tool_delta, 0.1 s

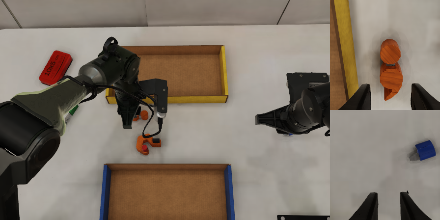R 260 729 275, 1 99 17, 100 0 -1, 18. L -101 797 352, 0 100 0, -1 0 -100, 36. Camera 857, -2 92 40, 100 2 0

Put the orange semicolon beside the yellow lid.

R509483503504500489501 L499501492498502488501
